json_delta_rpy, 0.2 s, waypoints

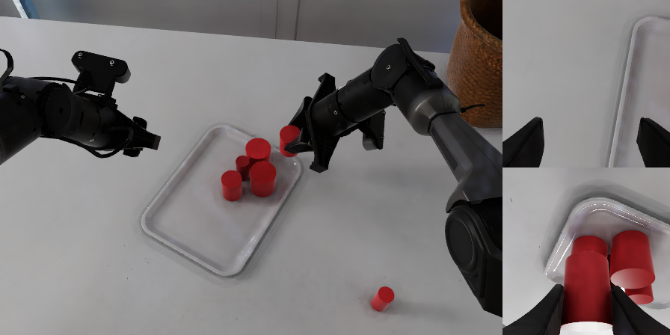R 458 -45 102, 9 54 -83, -100 2 -9, 34. L 397 216 151, 49 -10 -87, -20 -98 0, 66. Camera 0 -29 730, 53 7 -85, 13 -99 0

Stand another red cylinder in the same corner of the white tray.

{"right": {"position": {"x": -1.1, "y": 3.7, "z": 1.7}, "rotation": {"roll": 1.9, "pitch": 4.7, "yaw": -1.3}, "grip": 0.23}, "left": {"position": {"x": 0.2, "y": 0.0, "z": 0.1}, "rotation": {"roll": 0.0, "pitch": -0.1, "yaw": 0.0}, "grip": 0.67}}
